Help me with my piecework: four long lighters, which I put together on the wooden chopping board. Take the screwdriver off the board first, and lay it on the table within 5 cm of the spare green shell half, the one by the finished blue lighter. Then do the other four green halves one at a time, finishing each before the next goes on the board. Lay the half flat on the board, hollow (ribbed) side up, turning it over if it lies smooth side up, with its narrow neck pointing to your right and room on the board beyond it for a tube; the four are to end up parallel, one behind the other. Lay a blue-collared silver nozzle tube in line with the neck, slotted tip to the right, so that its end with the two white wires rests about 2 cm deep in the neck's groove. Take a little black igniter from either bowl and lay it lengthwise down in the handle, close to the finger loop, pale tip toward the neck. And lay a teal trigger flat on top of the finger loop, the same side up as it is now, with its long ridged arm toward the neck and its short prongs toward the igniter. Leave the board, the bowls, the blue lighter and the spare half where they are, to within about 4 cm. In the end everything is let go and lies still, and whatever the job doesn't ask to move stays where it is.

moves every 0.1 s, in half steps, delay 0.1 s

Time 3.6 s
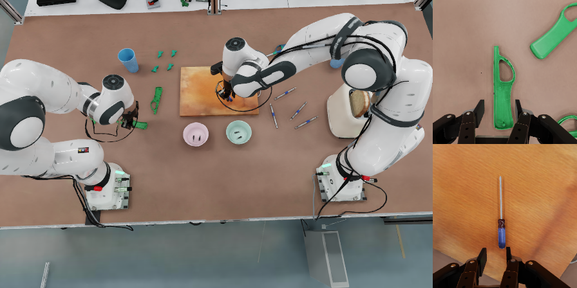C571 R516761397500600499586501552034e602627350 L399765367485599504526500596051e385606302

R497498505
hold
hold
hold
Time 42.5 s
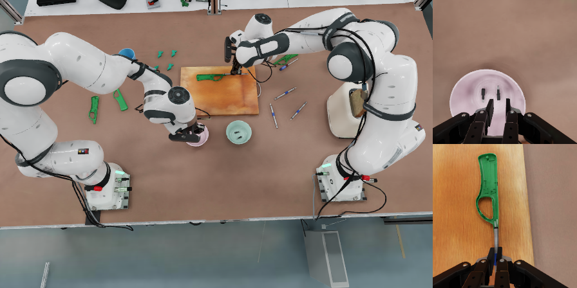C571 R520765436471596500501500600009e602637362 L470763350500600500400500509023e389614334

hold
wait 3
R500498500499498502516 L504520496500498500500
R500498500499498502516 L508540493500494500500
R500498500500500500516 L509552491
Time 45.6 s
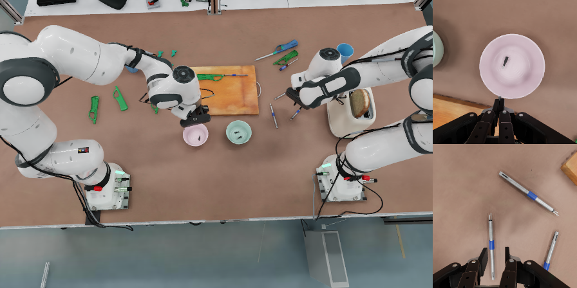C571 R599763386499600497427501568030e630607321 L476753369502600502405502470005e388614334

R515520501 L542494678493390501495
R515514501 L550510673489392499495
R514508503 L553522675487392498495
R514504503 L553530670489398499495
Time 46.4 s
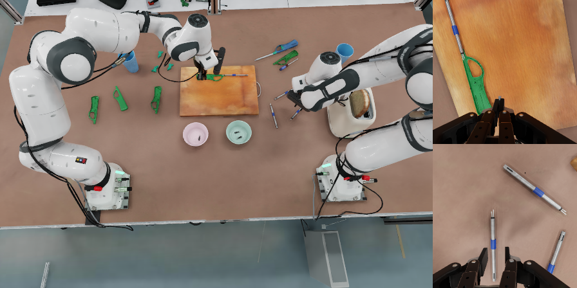C571 R601765386499600499425500567030e629607324 L484752420501600503476503403005e397631355

L527566563493462501495
L518562531493478501495
L511552514495488502495
L506530505496496503495
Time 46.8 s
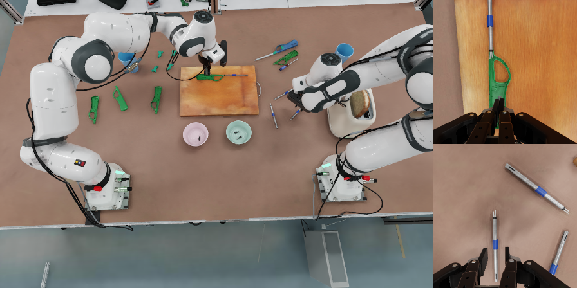C571 R602766385500600499426500567030e629607324 L488762432501600501501501400005e403644363

L504510504
L503498504
L500494504
L498494504
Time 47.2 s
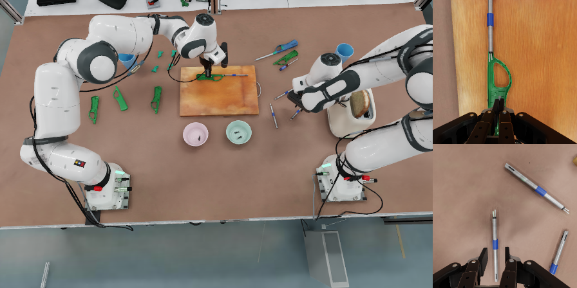C571 R602766385500600499426500567030e629607324 L489765432501600500502500400005e404647364

L497496501
L497498501
hold
hold
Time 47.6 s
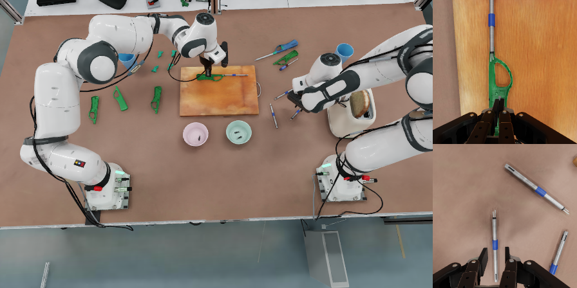C571 R601766385500600499426500567030e629607324 L489764432500600500502500400005e405647364

hold
hold
hold
hold
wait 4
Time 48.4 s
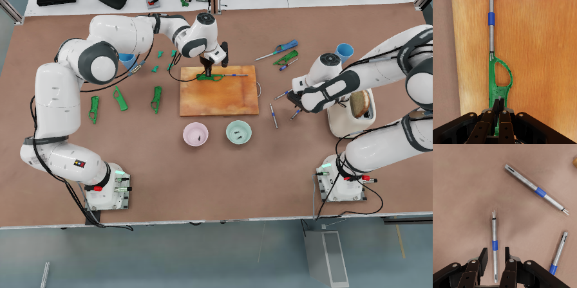C571 R601766385500600499426500567030e629607324 L489765432499600500502500400005e405647364

hold
L503504499
L505510498501502498495
L505510498
L505508498
L504506500
L505502503
L505500503
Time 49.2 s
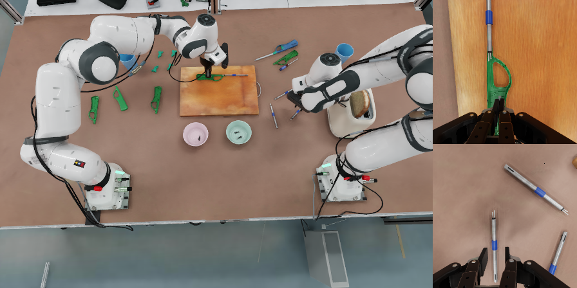C571 R601766385500600500426500567030e629607324 L489766432499600500501500400005e405648364

L505500503
L505500503
L504502502
L502502501500502500514
L500502500500502500509
L498500499500502500509
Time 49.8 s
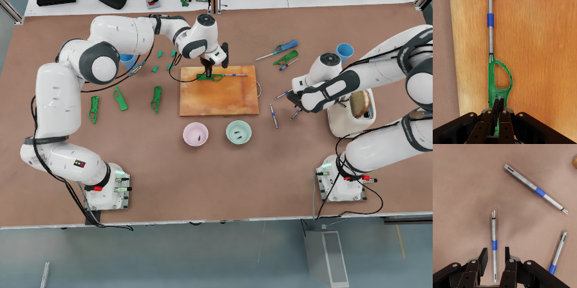C571 R601766385500600500426500567030e629607324 L490766432500600500501500400011e405648364

hold
L500480500
L498462499
L487444509500492500500
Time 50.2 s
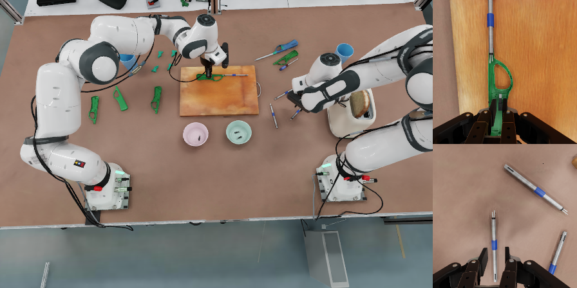C571 R601766385500600500426500567030e629607324 L490766432500600500501500400014e405648365

L470428516497482501500
L432426537496456503500
L399432554495434502500
L367446574493412501520
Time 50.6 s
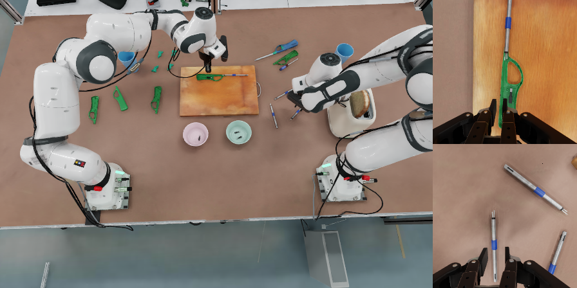C571 R601766386500600500426500567030e629607324 L487759438500600502512502401014e403646364

L349462587494398499520
L342476591494390499519
L347484591492386498505
L362492583492392498500
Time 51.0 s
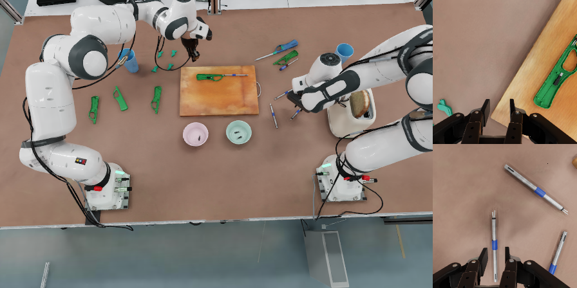C571 R601766385500600499426500567030e629607323 L465756454499600503558503418034e397644365

L376498577493398496500
L402512565493412496500
L419528558493422496500
L445546542491440496500
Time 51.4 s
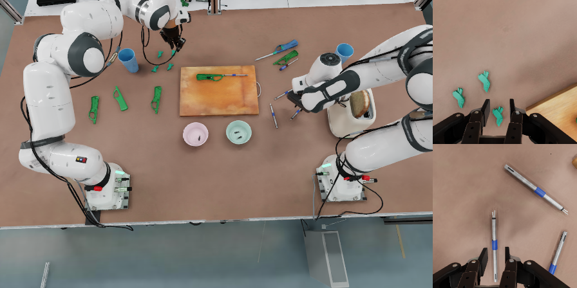C571 R601766385500600499426500567030e629607323 L444756468498600503590503456034e392645368

L465558529492454494500
L487554513492470494500
L500544504494482495500
L510522503496488494500
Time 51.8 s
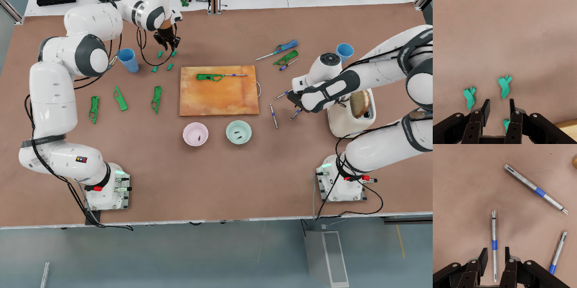C571 R601766385500600499426500567030e629607323 L437764473497600501597503475034e391651371

L512506504496492494500
L510494503498494495500
L509490500498494495500
L510492498498494495500
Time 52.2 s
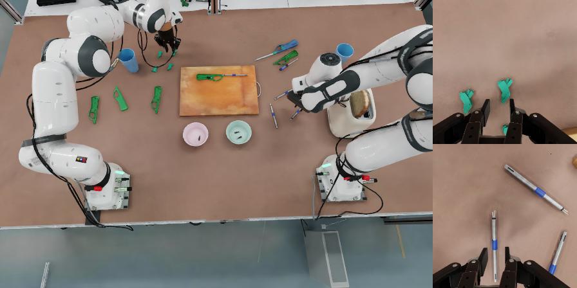C571 R601766385500600499426500567030e629607323 L437767473498600501597502477034e391654372

L509494496498494495500
L506494496497496496500
L504494497
L501496498
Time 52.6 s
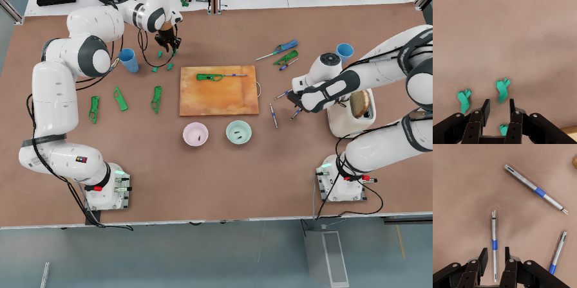C571 R601766385500600499426500567030e629607323 L438766473500600500598500478034e391654372

hold
L497498496
L497500496
L497498496
L497498496
L497498496
hold
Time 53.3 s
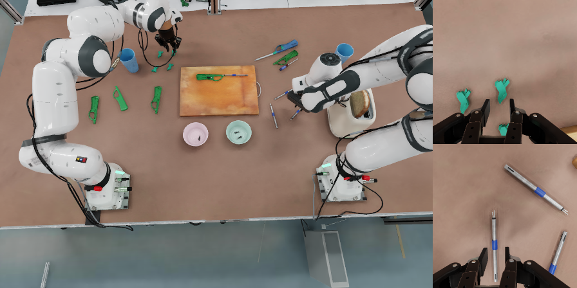C571 R601766385500600499426500567030e629607323 L438766473500600500598500479034e392654372

hold
hold
L503516504500498500500
L508532511500496500500
L508542511
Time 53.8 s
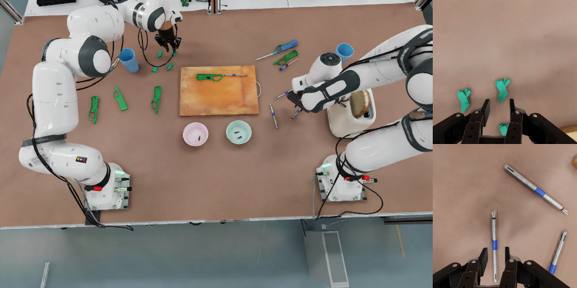C571 R601766385500600499426500567030e629607323 L438766473500600500598500479034e392654373

L510552512
L510544512
L509532513
L508518515
